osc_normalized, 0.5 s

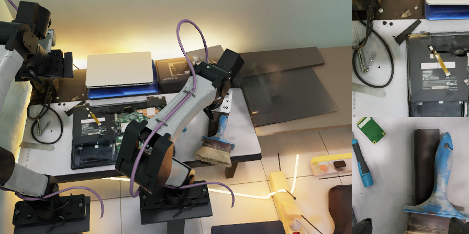R 197 -310 183, 41 -10 -91, -27 -96 -1, 51. L 273 121 297, 45 0 -89, -1 -100 -1, 90. Camera -380 -131 952, 58 -8 -81, -12 -99 0

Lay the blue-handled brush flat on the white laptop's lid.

[-0.128, -0.160, -0.252, -0.014, -0.020, -0.130, -0.14, 0.000, 0.000, 0.000, 0.000, 0.000, 0.000, -1.00]
